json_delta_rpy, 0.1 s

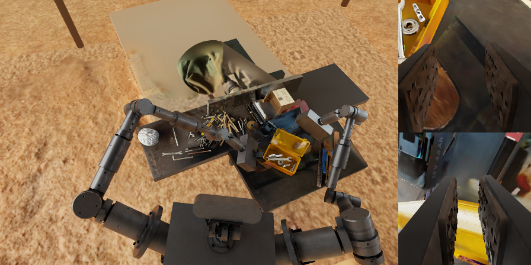R 574 -369 133, 17 39 -90, -36 -83 -43, 12. L 384 -199 114, -7 -70 -71, -100 9 1, 29. Camera -171 41 1240, 53 6 -85, 11 -99 0

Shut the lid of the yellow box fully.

{"right": {"position": {"x": -4.4, "y": 1.9, "z": 2.1}}, "left": {"grip": 0.39}}
